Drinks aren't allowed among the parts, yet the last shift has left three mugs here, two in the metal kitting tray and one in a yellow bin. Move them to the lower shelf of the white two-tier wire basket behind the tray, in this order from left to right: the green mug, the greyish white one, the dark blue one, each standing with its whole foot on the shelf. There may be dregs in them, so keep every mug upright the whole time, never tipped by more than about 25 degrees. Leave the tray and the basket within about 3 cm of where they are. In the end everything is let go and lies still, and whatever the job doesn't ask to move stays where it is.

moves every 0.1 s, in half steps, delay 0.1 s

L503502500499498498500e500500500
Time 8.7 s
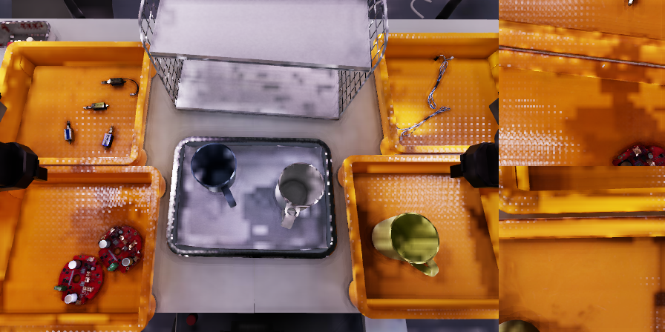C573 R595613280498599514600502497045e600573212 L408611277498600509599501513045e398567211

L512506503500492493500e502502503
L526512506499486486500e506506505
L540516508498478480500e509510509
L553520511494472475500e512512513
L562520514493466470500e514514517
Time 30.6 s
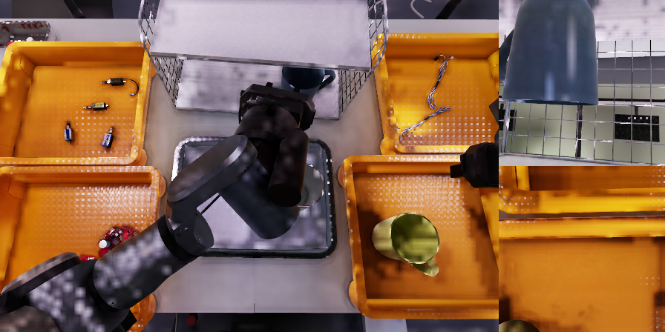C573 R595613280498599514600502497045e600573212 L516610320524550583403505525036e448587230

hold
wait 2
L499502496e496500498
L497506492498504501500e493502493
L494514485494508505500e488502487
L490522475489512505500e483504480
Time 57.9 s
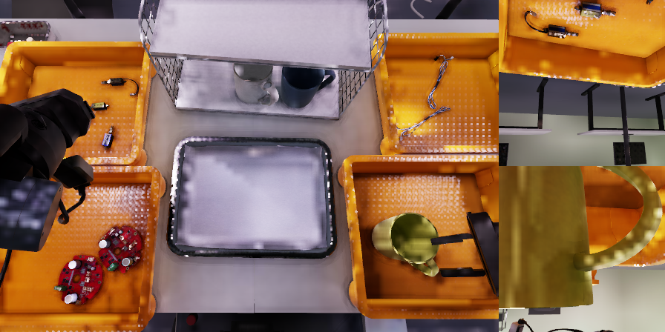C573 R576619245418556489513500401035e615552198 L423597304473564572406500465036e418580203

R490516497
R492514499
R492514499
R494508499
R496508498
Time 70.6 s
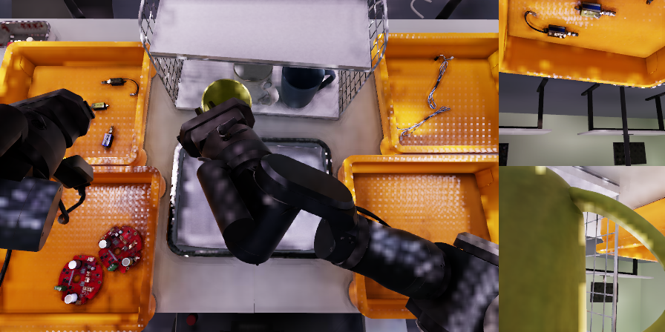C573 R479611311460550577413506451010e564583237 L423597304473564572406500465036e418580203

R493506517
R490508524
R490508527
R489508525e479500505
R489510525e479500505
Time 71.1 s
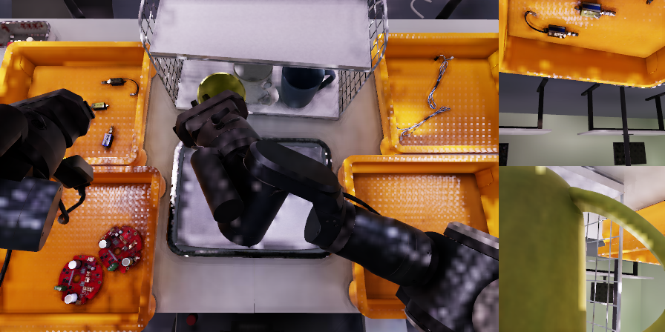C573 R477613316460550577413506451010e561583240 L423597304473564572406500465036e418580203

R489512525
R490510527
R492506523
R492508523
R490510524
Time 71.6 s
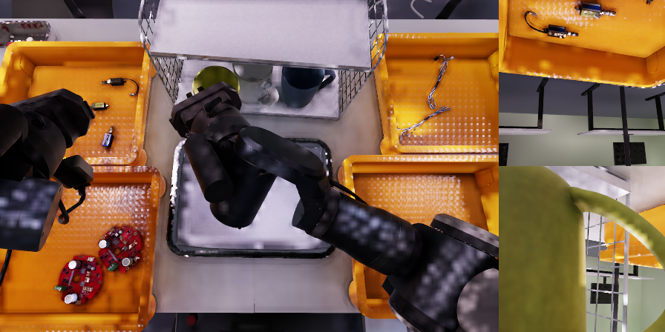C573 R474616321460550577413506451010e557582242 L423597304473564572406500465036e418580203

R490510527
R492506520
R492506520
R489508523
R490510524
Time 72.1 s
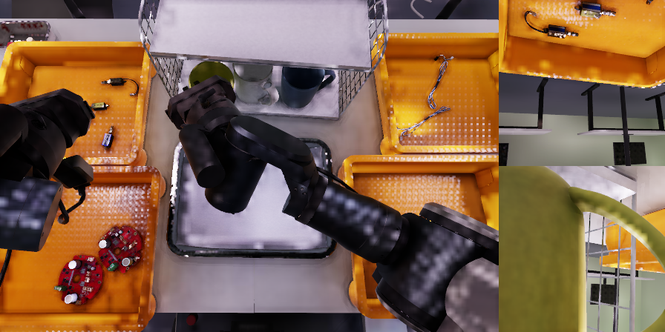C573 R471618327460550577413506451010e553581245 L423597304473564572406500465036e418580203

R493504517
R494504516
R493506517
R493506517
R494504516
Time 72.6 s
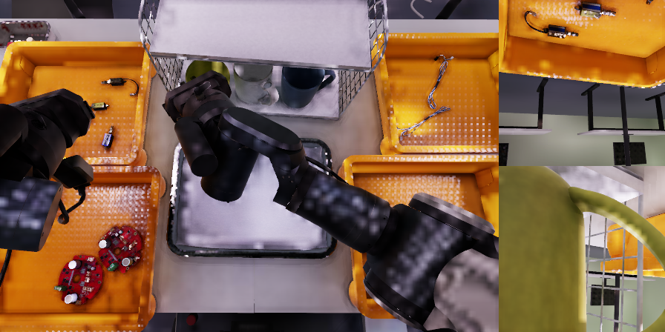C573 R469621331460550577413506451010e549579247 L423597304473564572406500465036e418580203

R497502512
R498502511
R497502512
R497502512
R497502512
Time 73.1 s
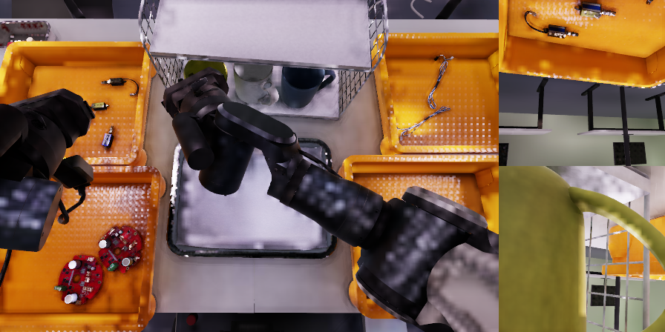C573 R468622333460550577413506451010e546578249 L423597304473564572406500465036e418580203

R495502511
R497502510
R499502508
R500500507
R499500506
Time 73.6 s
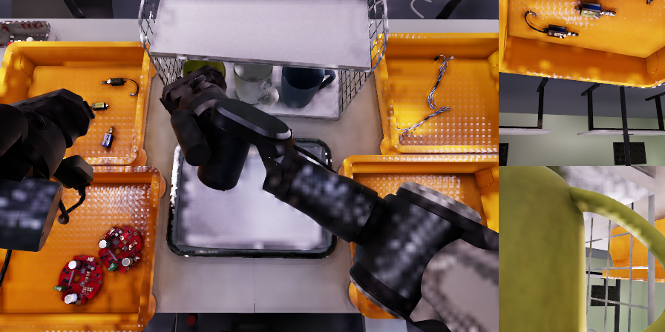C573 R467623335460550577413506451010e544577250 L423597304473564572406500465036e418580203

R497500507
R499500508
R499500508
R499500506e493500497
R499500506
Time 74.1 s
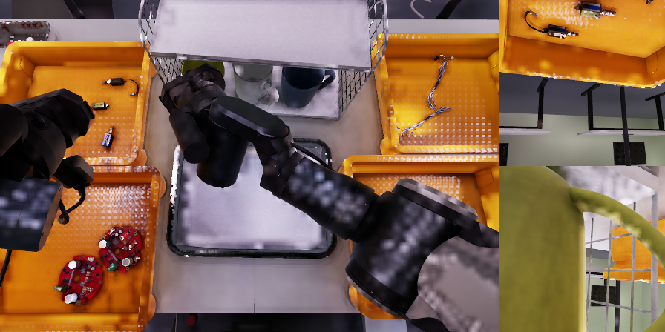C573 R466623336460550577413506451010e543576251 L423597304473564572406500465036e418580203

R499502506
R502502506
R498500504
R498502504
R496502505
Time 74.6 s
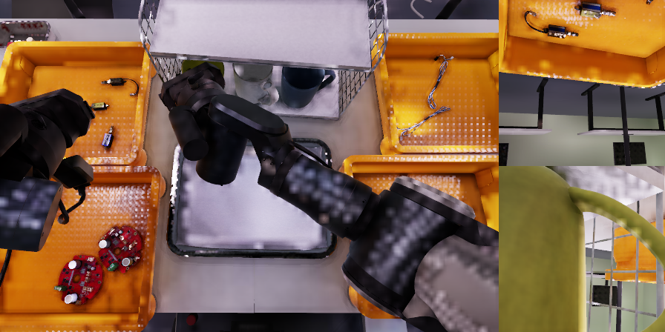C573 R466624337460550577413506451010e542575251 L423597304473564572406500465036e418580203

R498502504
R500502503
R498502501
hold
hold
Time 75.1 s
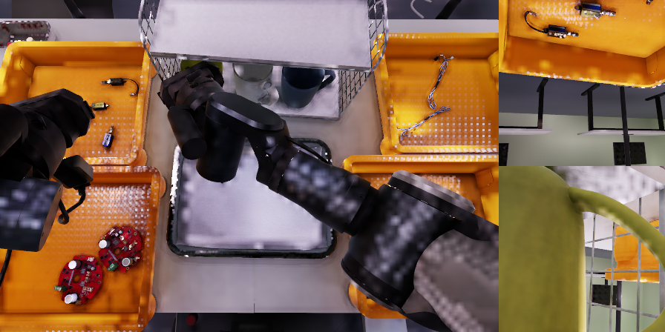C573 R465624338460550577413506451010e542574252 L423597304473564572406500465036e418580203

hold
hold
R502502499498502501528
R502502499498502501528
R500502500500500500522
R500500500500500500505
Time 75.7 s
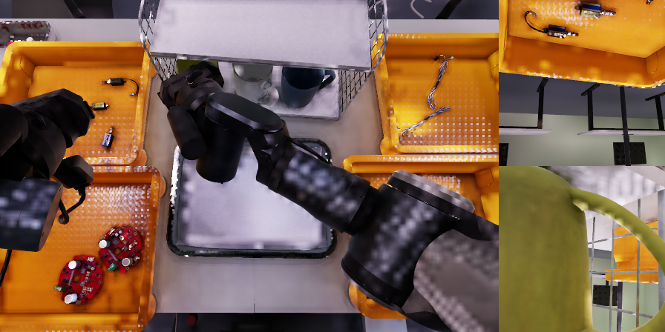C573 R465624338460550577413505452034e542574252 L423597304473564572406500465036e418580203

hold
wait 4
R502498503
R505498504
R508494501
R510492497
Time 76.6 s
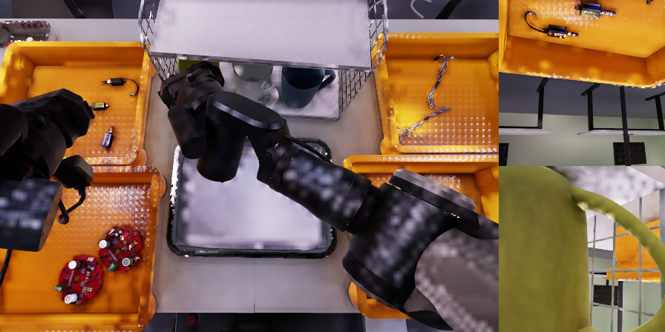C573 R466623339460550577413505452036e543575252 L423597304473564572406500465036e418580203

R511492487
R513490481e518518477
R514490478e519520474
R516490481
R515490479
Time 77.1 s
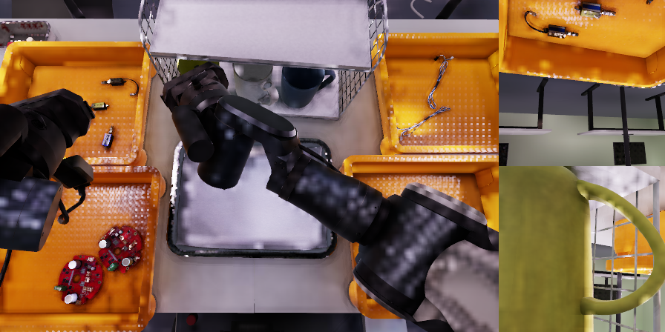C573 R468620335460550577413505451036e547577249 L423597304473564572406500465036e418580203

R515490477
R512494482
R510492483
R512488479
R512488476
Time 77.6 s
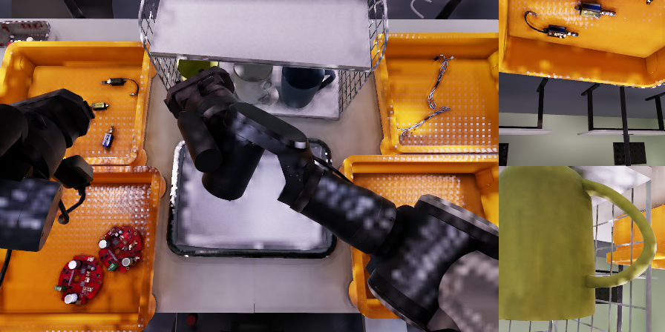C573 R471617330460550577413505452036e551580246 L423597304473564572406500465036e418580203

R509494486
R509494486
R512490482
R512490479
R512488479
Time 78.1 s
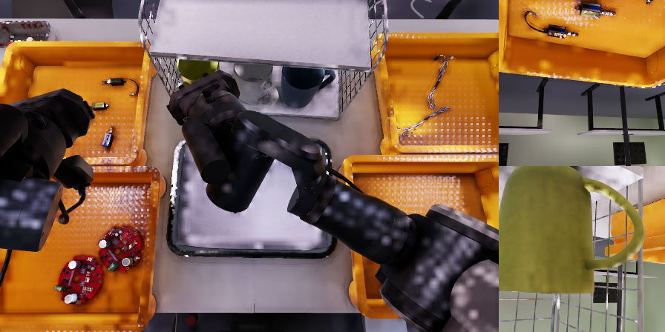C573 R474614326460550577413505452036e555581244 L423597304473564572406500465036e418580203

R514488478
R510490483
R510492483e519500499
R512488479e520500498
R508490484
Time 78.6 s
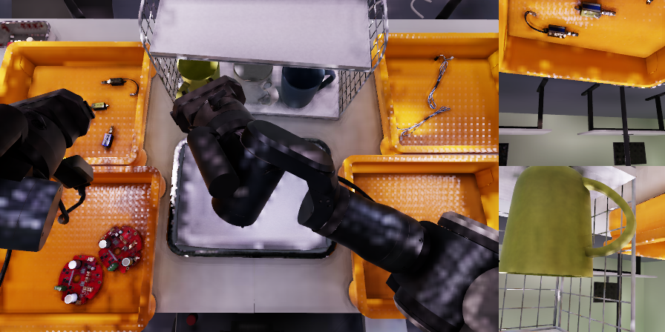C573 R476611321460550577412505452036e559582242 L423597304473564572406500465036e418580203

R503498493
hold
hold
hold
hold
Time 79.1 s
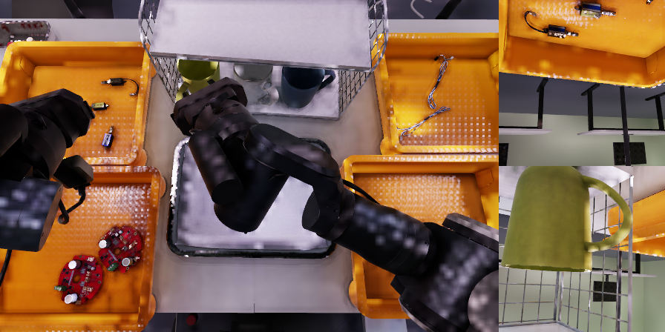C573 R477610319460550577413505452036e561582242 L423597304473564572406500465036e418580203

hold
hold
hold
hold
hold
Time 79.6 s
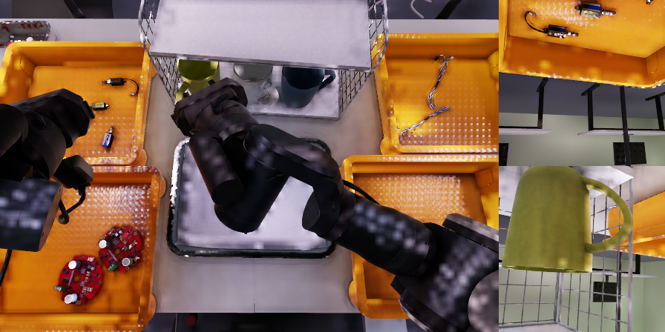C573 R477610319460550577413505452036e561582242 L423597304473564572406500465036e418580203

hold
hold
hold
hold
hold
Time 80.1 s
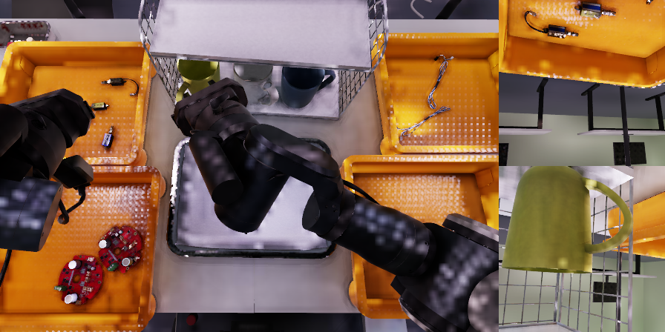C573 R477610319460550577413505452036e561582242 L423597304473564572406500465036e418580203

done
